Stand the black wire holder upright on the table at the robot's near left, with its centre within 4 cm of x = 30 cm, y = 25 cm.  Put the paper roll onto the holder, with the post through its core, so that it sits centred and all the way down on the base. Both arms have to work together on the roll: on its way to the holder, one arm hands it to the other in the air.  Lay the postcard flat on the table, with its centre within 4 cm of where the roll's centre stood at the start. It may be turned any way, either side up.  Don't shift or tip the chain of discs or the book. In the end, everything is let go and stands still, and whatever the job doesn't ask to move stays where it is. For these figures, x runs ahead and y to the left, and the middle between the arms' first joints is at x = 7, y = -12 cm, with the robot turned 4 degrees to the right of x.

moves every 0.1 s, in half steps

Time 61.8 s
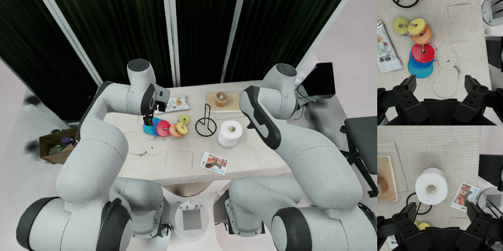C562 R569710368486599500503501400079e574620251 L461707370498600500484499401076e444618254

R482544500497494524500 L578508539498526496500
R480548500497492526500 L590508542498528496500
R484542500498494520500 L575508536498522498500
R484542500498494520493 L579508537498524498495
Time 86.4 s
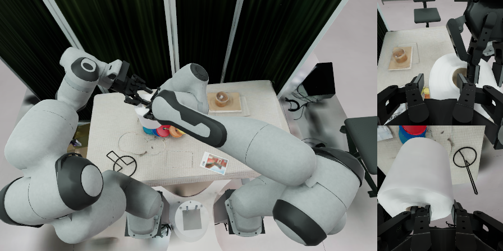C562 R458684362438579505492500400029e571614271 L459683380578563491490498400053e426616270

L508510499504496500460
L508510499504496500460
L506508497504498500460
L502506498504496500460
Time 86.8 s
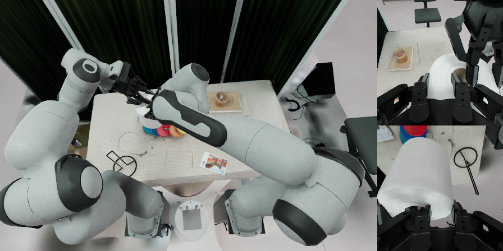C562 R458684363438579506491500400029e571614271 L460684380578563492491499400033e426616270

R494496495 L500504500502498502466
R495496493 L498504498500500502467
R494496495 L496502498500500502467
R494496495 L498502498
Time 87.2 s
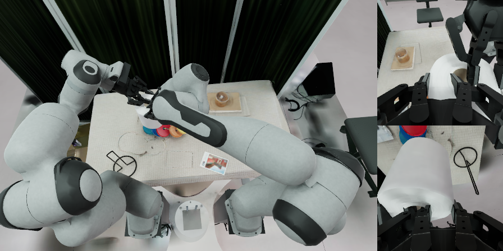C562 R458684363438579506490500400029e571614271 L460684380578563494492500400033e426617268

R494496495
R496496496
R496496496
R496496498502498500515
